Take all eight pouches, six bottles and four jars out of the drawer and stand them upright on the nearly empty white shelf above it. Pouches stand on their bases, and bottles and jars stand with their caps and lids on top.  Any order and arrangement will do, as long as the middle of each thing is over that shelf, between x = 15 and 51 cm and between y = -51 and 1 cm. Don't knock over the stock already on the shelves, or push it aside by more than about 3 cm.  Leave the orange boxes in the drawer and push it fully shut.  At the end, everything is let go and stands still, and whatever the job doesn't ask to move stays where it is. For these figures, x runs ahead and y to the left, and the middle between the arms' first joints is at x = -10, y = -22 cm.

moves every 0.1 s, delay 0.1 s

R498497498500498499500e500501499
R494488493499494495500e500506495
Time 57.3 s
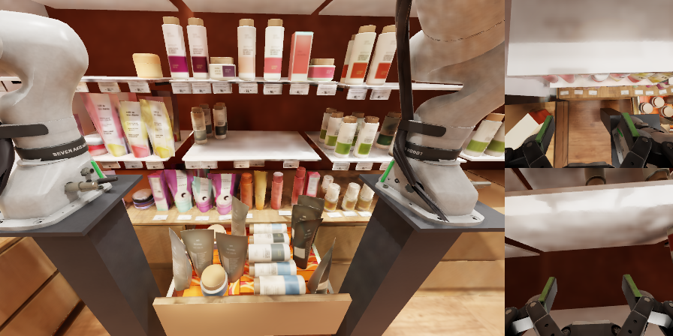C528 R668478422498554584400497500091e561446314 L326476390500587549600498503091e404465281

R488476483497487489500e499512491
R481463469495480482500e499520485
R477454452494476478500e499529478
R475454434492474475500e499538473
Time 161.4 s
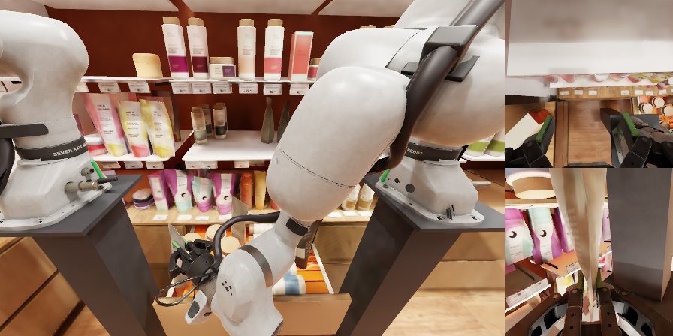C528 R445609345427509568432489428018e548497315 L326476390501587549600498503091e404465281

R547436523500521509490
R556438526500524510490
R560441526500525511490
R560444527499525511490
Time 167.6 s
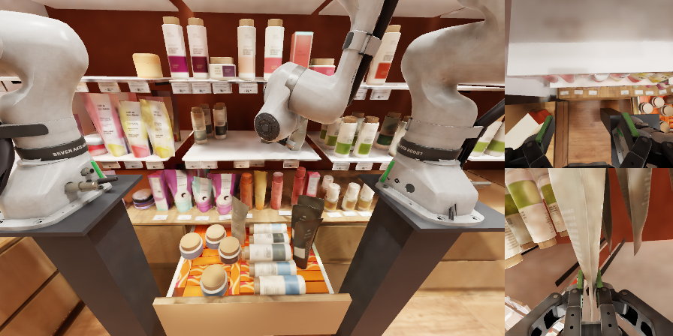C528 R555527432551501586416480551018e570420353 L326476390500587549600498503091e404465281

R511500524492496492490
R508502519493496495490
R506503516493496498490
R505504515494496499490
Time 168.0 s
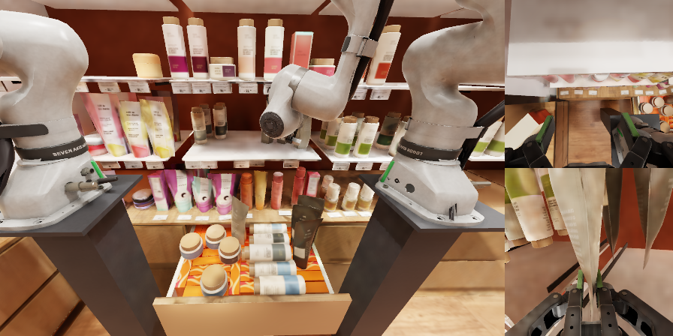C528 R559528437552500585415487552018e570420355 L326476390500587549600498503091e404465281

R504504514494496500490
R504504513494496500490
R504504512494496500490
R505504512494496500490
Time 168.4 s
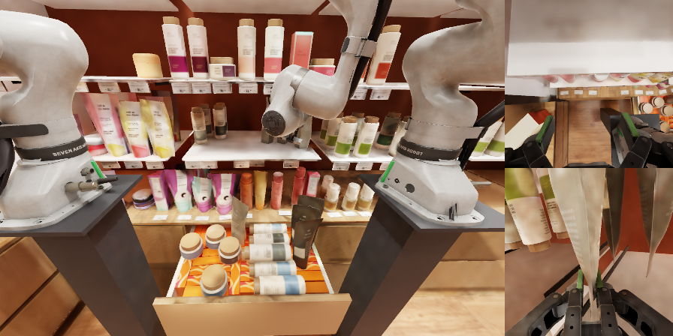C528 R560528440552501585415488552018e571420357 L326476390500587549600498503091e404465281

R504503511494496500490
R503503508495496500490
R501502506495496500490
R500502504495496500490
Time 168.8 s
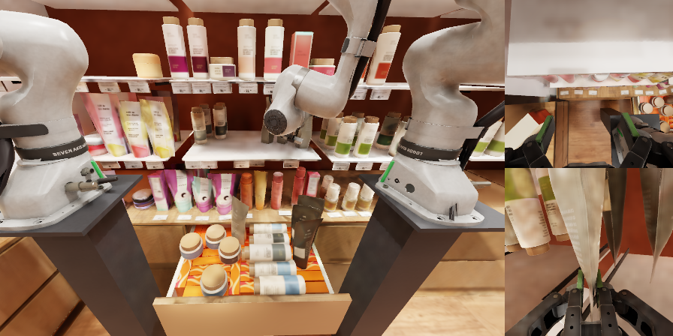C528 R561529442552502585415488552018e571419357 L326476390500587549600498503091e404465281

R499502503495496500490
R500501503495496500490
R500501503495496500490
R501500503496497500490
R502500502497498500490
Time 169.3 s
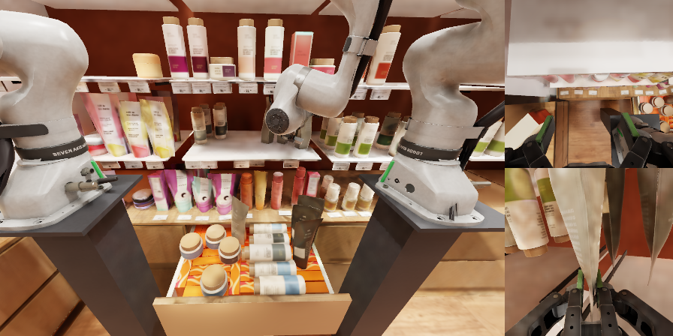C528 R561529443550504587414489550018e573418358 L326476390500587549600498503091e404465281

hold
hold
hold
R498501500
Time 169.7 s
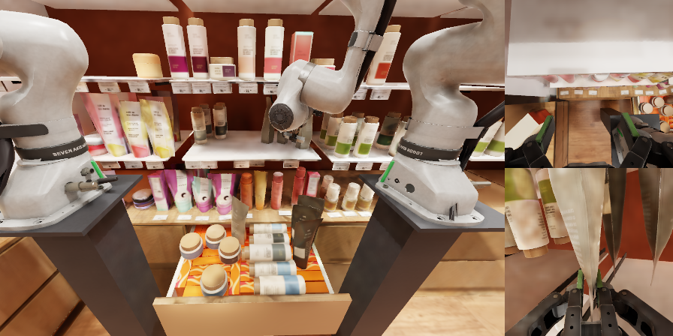C528 R562529443549507587414490549018e575417359 L326476390500587549600498503091e404465281

R498501500
R498500500
R498500500
R498500500
R498500500
R498500500
R498500500
R498500500
R498500500
R498500500
R498500500
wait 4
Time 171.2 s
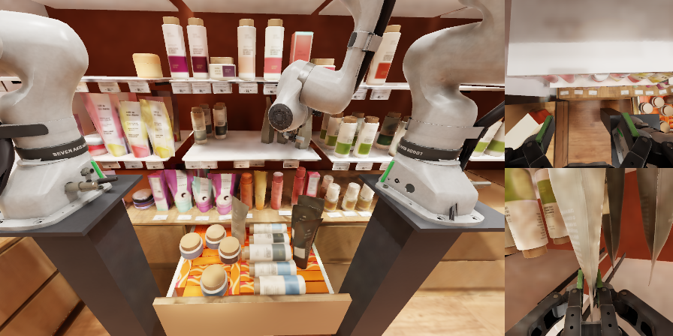C528 R561529443549506587413490549018e575417359 L326476390500587549600498503091e404465281

hold
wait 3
R501504500
R501508500
R501508500500500501538
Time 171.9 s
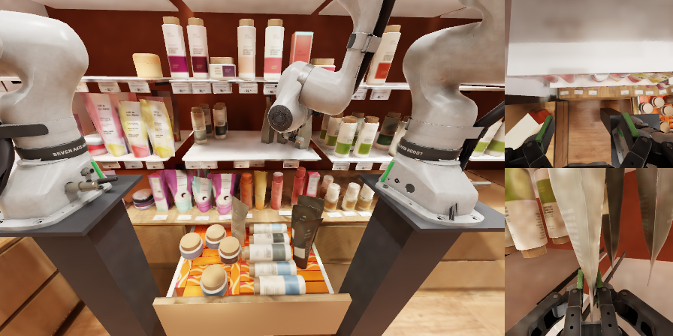C528 R561529443548506587413490549018e574418358 L326476390500587549600498503091e404465281

R502508500500501501538
R502508499500501501538
R502508499499501501529
R502507499499501502517
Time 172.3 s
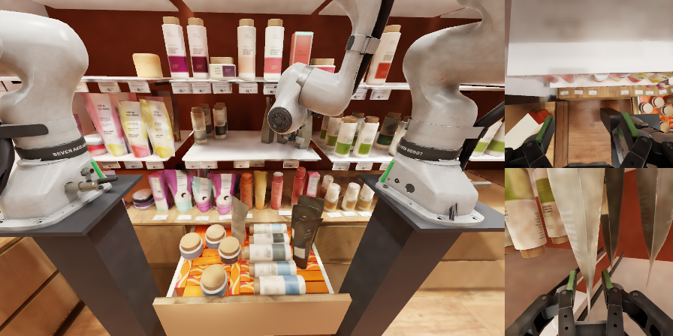C528 R561529444548504587413491548052e573418358 L326476390500587549600498503091e404465281

R502507499
R503507498
R502507498
R502506498
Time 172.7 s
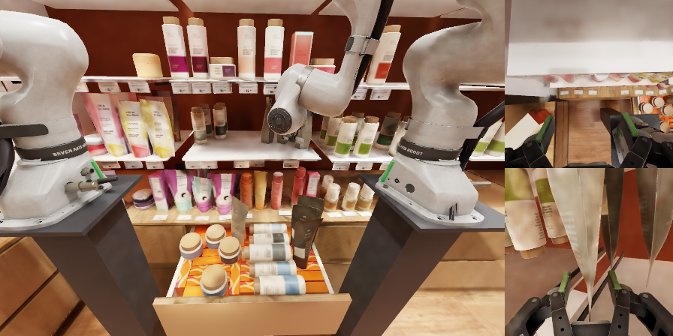C528 R561530443548505587413490549056e572419358 L326476390500587549600498503091e404465281

R502505499
R502503500
R502501500
hold
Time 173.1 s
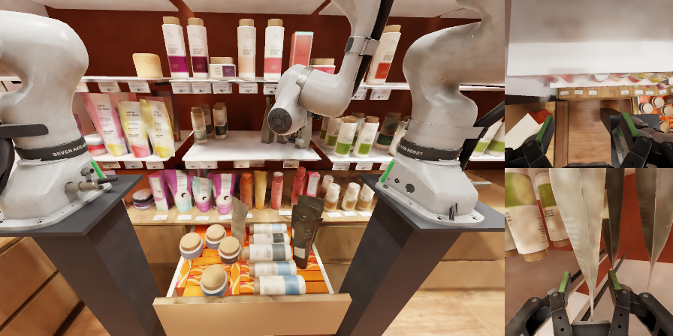C528 R561531443549506587413490549056e572419358 L326476390500587549600498503091e404465281

R494497488
R487494474
R483492471
R478489465
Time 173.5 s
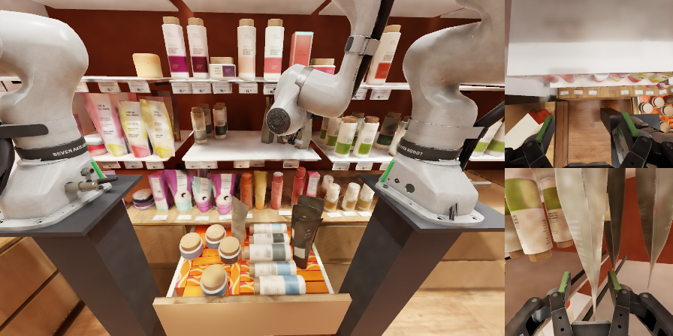C528 R559532438550508587414489550056e572419357 L326476390500587549600498503091e404465281

R477488462
R476488460501499497500
R475489458501499497500
R474490458501499496500
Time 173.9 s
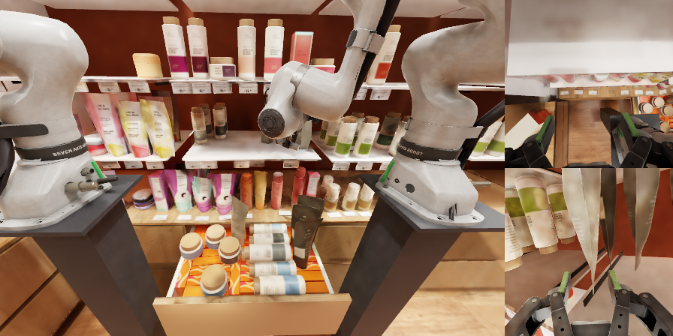C528 R553531427549509587414487550056e572419353 L326476390500587549600498503091e404465281

R474491458501499496500
R479492468501500495500
R480495467501499496460
R481498465500499496460
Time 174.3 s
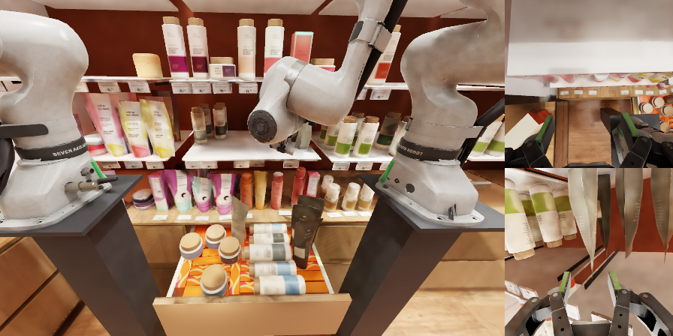C528 R546531415548509587414487549056e571420348 L326476390500587549600498503091e404465281

R480500460499499496460
R487509460496497496460
R493517462493495497474
R500524466490494497484
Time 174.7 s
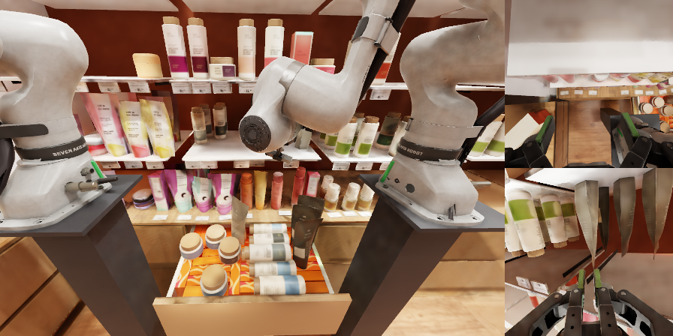C528 R542535403547513587413489548005e569422344 L326476390500587549600498503091e404465281

R505530471488493498495
R510533475486493499500
R515535477486492499500
R514526483489494499500
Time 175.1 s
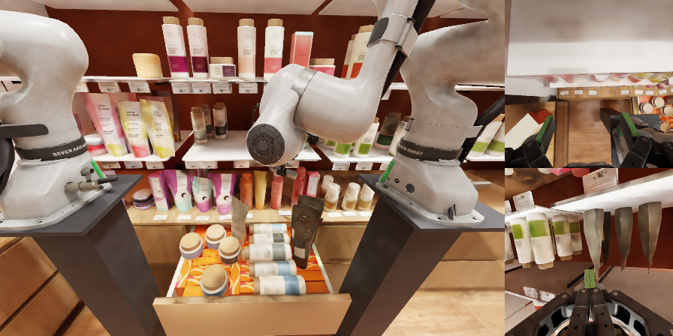C528 R543547394541525588410494544000e569423342 L326476390500587549600498503091e404465281

R514525482489494500500
R514526479488493501500
R514531476487493502500
R514523480490494502500
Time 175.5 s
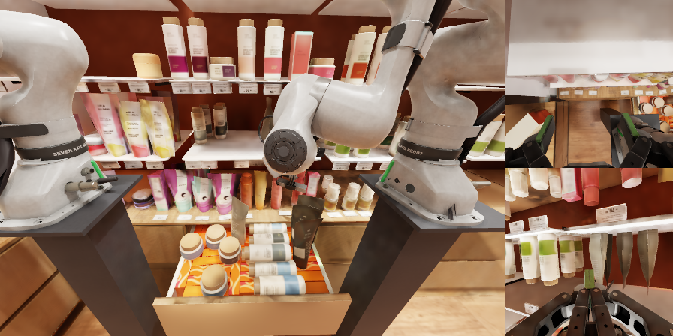C528 R546557388536536586408499539000e569423341 L326476390500587549600498503091e404465281

R514523479490494502500
R514525478489493502500
R514530475488493502500
R512523480491494502500
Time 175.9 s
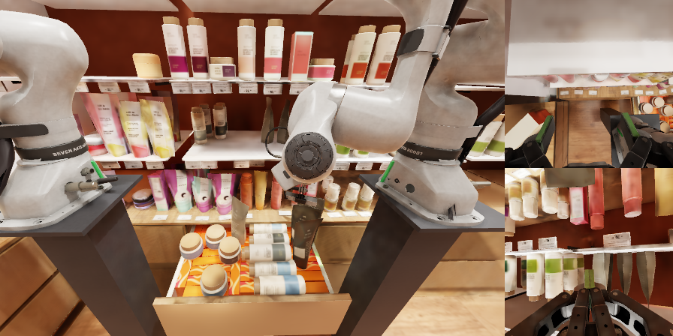C528 R550567381531547582406501535000e569423340 L326476390500587549600498503091e404465281

R512525479491493501500
R511528478490493502500
R512533475489492502500
R510525481492492502500
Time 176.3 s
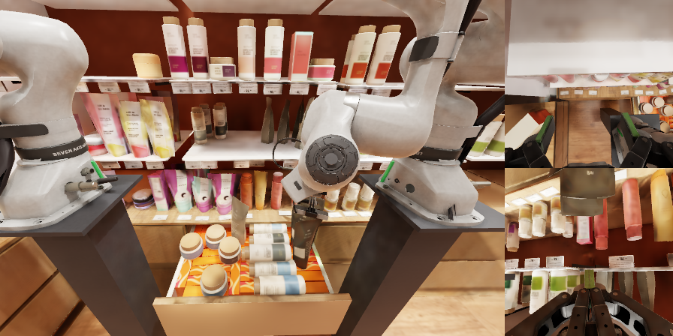C528 R553576373527557577405503531000e568424338 L326476390500587549600498503091e404465281

R509526481492491502500
R507528480491491502500
R507532477489490502500
R506525482492491502500
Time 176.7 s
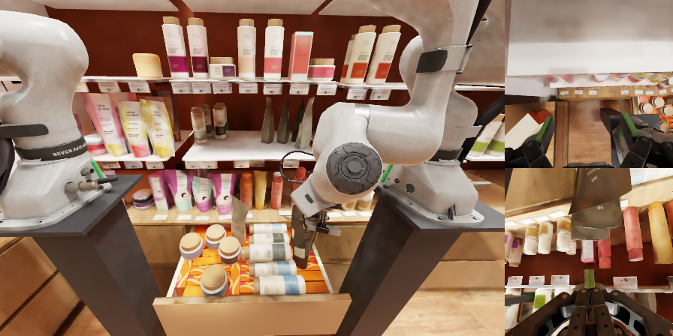C528 R555585366523566572404504527000e566427336 L326476390500587549600498503091e404465281

R507526481492491502500
R507528478491491502500
R507532474490490502500
R506526480492491502500
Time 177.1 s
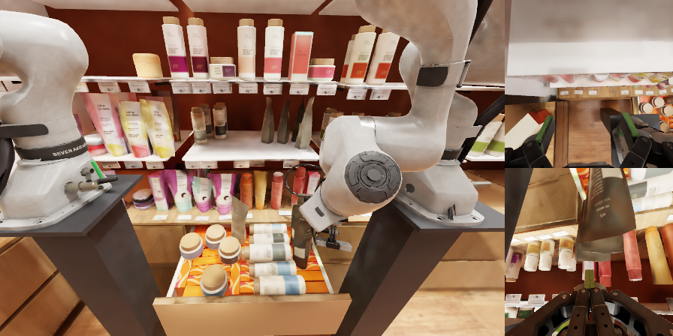C528 R558594358518574565403504522000e563431333 L326476390500587549600498503091e404465281

R506527479492491502500
R504529476491491502500
R503533472490490503500
R501528477492491502500
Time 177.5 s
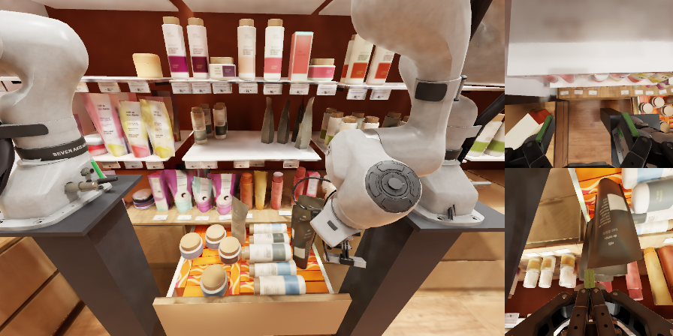C528 R560603351513580558401504517001e559436329 L326476390500587549600498503091e404465281

R501530478493491502500
R500532477492491502500
R500536474491491503500
R499529481493492502500
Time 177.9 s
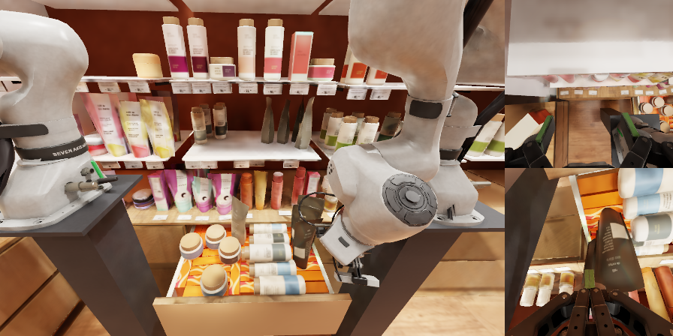C528 R562612342509586551401503512001e556443324 L326476390500587549600498503091e404465281

R498533484493492502500
R496537485493492502500
R495542484492492503500
R494547489492492502500
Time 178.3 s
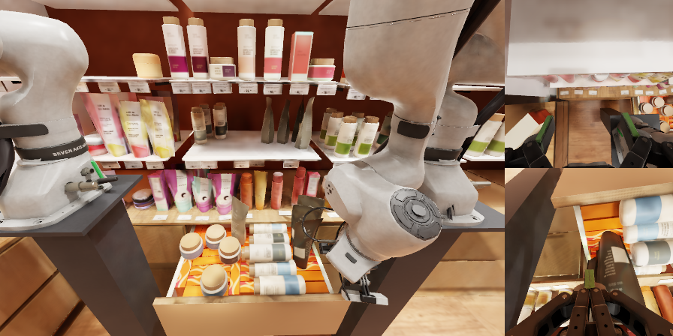C528 R563622336506590544400502508000e554453318 L326476390500587549600498503091e404465281

R493549493493492502500
R492546497494492501500
R492535499496493501500
R491529501497494501500
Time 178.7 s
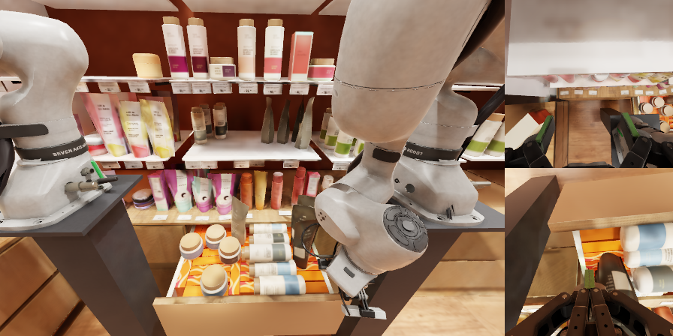C528 R562635334503593538400501505000e551466313 L326476390500587549600498503091e404465281

R490522502498494501500
R490518503498494501500
R491515503498494501500
R492512504498495501500
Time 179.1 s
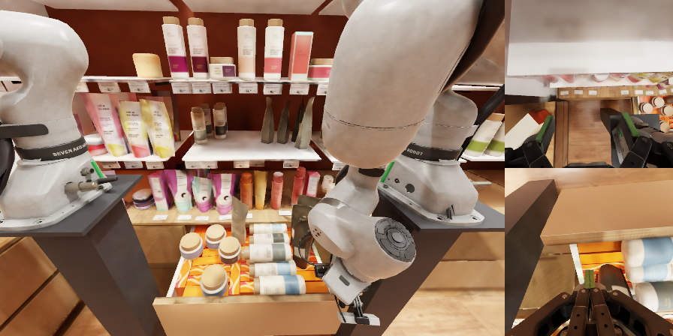C528 R561642334501593536400500503000e550474312 L326476390500587549600498503091e404465281

R492510504498496500500
R493508504498496500500
R493508504498496500500
R493507504498496500500
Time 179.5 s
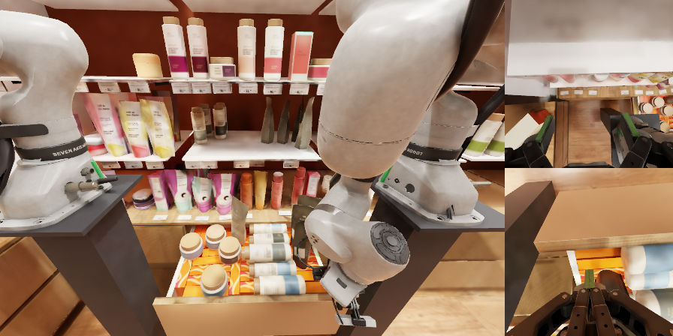C528 R560646334501594535400500503000e549478312 L326476390500587549600498503091e404465281

R494506503499496500500
R495503502499496500500
R496501501499495500500
R497499500499495500500
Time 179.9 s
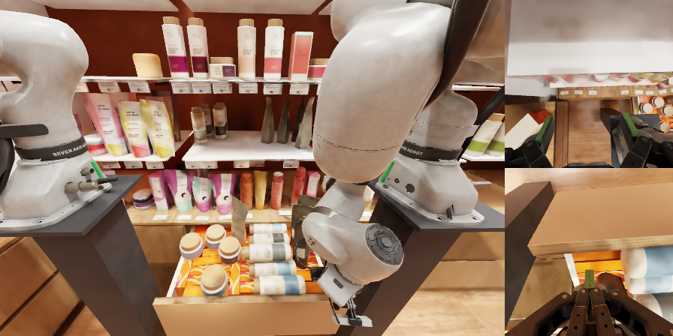C528 R560648335501594535400500503000e548480313 L326476390500587549600498503091e404465281

R496497500499496500500
R496497500499496500500
R496497501499496500500
R497497501499497500500
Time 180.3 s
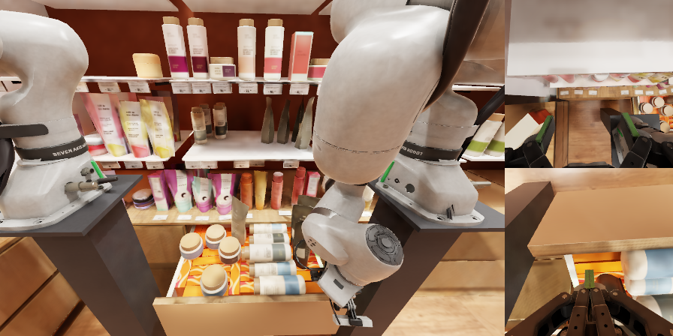C528 R560648335500594535400500501000e548480313 L326476390500587549600498503091e404465281

R497497501
R497497501
R498497501
R498497501
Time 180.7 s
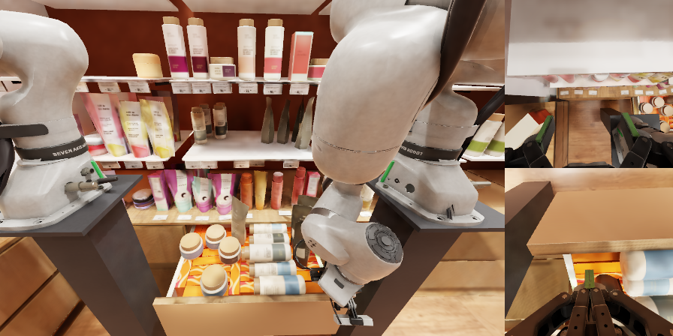C528 R559648335500594534400500499001e548480313 L326476390500587549600498503091e404465281

R498497500
R499497500
R499497499
R499497499
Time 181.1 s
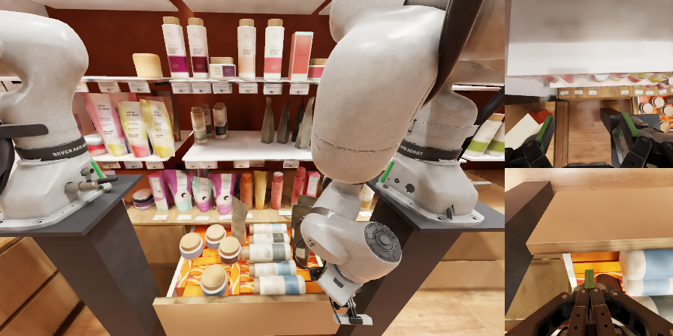C528 R559648335500594534400500499001e548480313 L326476390500587549600498503091e404465281

R499497499
R499497500
R500497500
R501498501
R502498501
R502498502
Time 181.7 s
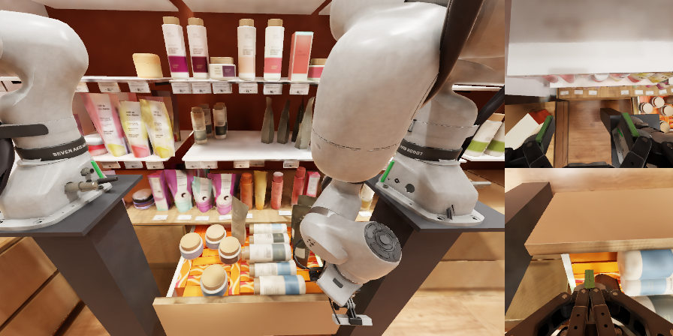C528 R559648335499594534400500499001e548480313 L326476390500587549600498503091e404465281

R502498502
R501499501
R501499501
hold
hold
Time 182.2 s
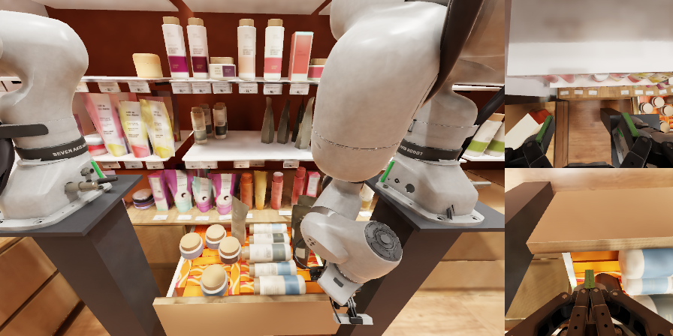C528 R559647335500594534400500499001e548481313 L326476390500587549600498503091e404465281

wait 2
R499511500
R499522500
R499533500
R499544500
R501542495
R503537489
R504529483
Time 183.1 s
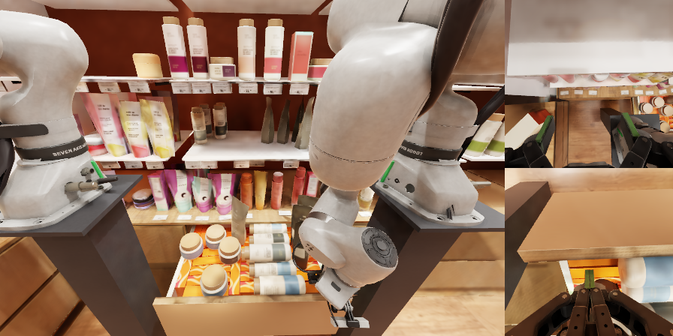C528 R558653335499594534400500498001e548484313 L326476390500587549600498503091e404465281

R503521478
R502517475
R502515472
R503515464
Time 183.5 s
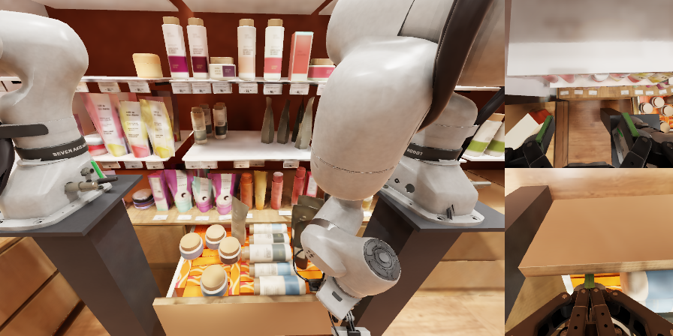C528 R558655332499594535400499500001e548486312 L326476390500587549600498503091e404465281

R504514457
R504513452
R504513447497499499500
R503512448497499499500
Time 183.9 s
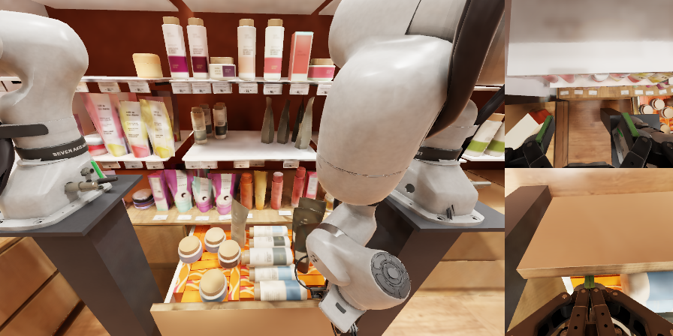C528 R559656326499593537400499500001e549486311 L326476390500587549600498503091e404465281

R503512450496499499500
R503511455497499499500
R503511461497500499500
R502510467
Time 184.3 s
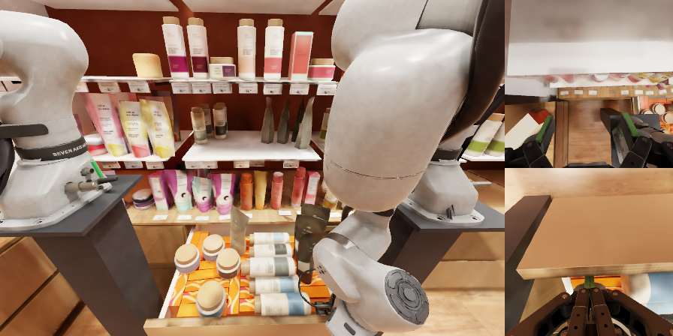C528 R559656316499594535400499499001e550486310 L326476390500587549600498503091e404465281

R502509472
R502494483
R502479492
R501465500
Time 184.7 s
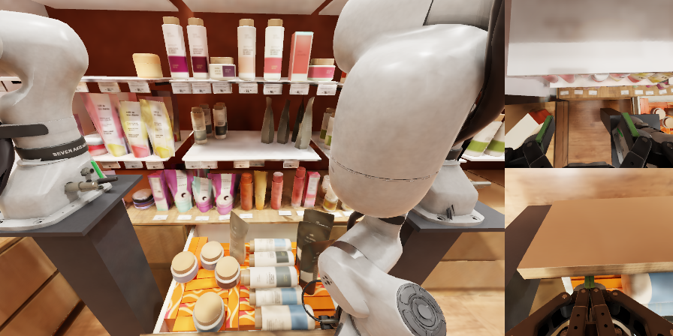C528 R559655310499595532400499499001e550484310 L326476390500587549600498503091e404465281

R501453504
R502461505
R503473505
R504486505503500498500
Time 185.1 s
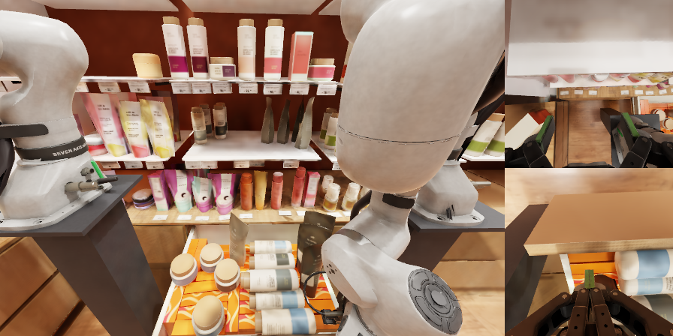C528 R558644310498595532400498498001e551476311 L326476390500587549600498503091e404465281

R505496504502501498500
R505502501
R502503499
R500504499
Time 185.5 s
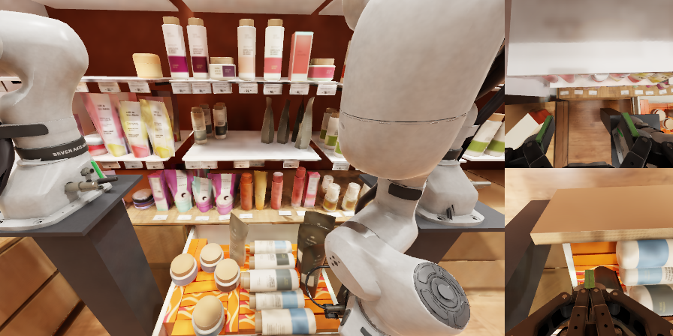C528 R559643311499594534400500499001e550473312 L326476390500587549600498503091e404465281

R500504498
R499504498
R500504498
R499504499
R499504499
R499504499
R499504499
R499504499
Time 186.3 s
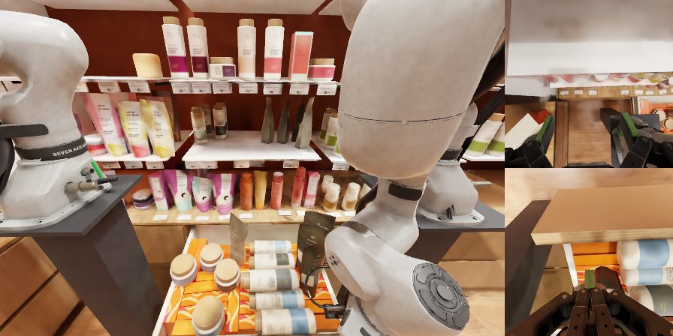C528 R559643311500594534400500499001e550473312 L326476390500587549600498503091e404465281

R500503499
hold
hold
hold
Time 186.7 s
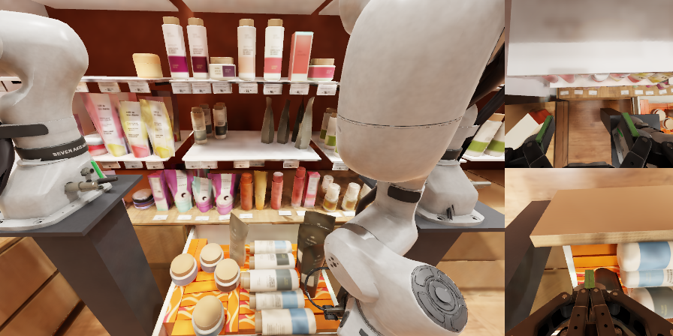C528 R559644311500594534400500499001e550474312 L326476390500587549600498503091e404465281

hold
hold
R486494497499492498540
R472489495497485497540
R471488495497486497540
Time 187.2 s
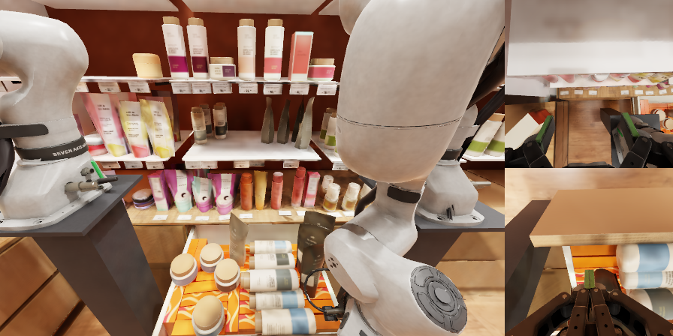C528 R557644310499594533400502493013e549474313 L326476390500587549600498503091e404465281

R463483500496485497540
R459479504496484496540
R460478505496484496540
R457477510495484497536
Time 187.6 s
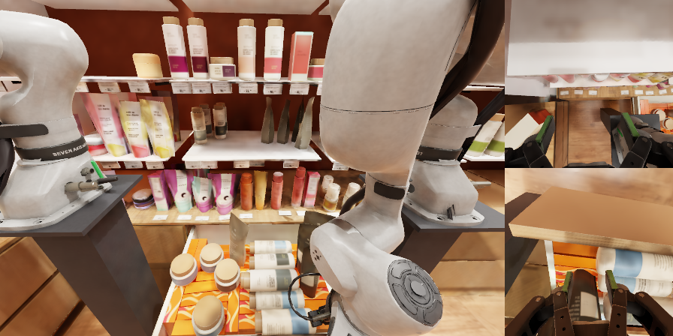C528 R547642310497595531403505477062e547472318 L326476390500587549600498503091e404465281

R457477514495485497524
R456478517495485497512
R467481513496488498500
R468482516496489498500
